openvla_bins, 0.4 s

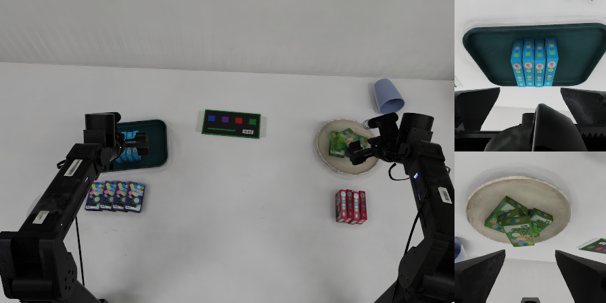R 372 -18 904, -24 -13 96, -94 27 -20, 68. L -293 -24 914, -2 -16 99, -100 6 -1, 88. Camera 883, 1 -48 -88

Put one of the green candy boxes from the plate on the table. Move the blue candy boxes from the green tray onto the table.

132 115 145 106 125 119 193 127 122 136 109 125 125 255
